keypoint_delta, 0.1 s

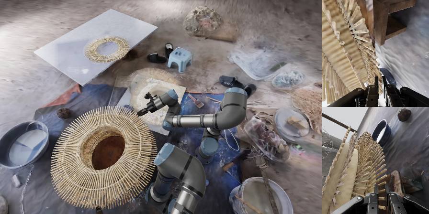R -190 923 531, -86 38 -34, 16 83 53, 15. L -323 921 0, -49 41 77, -13 84 -53, 11. Camera 1284, -1 83 55, 100 1 0

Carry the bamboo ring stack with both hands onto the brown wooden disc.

R500504499503513508498487492 L500505500503491507500509496
